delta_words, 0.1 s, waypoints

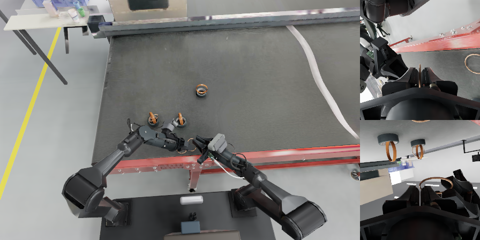R 58 790 335, -76 20 62, -65 -15 -75, 2. L 15 788 302, 77 63 2, -61 73 30, 3. Camera 936, -2 87 48, 100 2 0

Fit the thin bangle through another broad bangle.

R right 0 tipaway 0 open 8 L left 1 up 1 tipaway 0 close 3
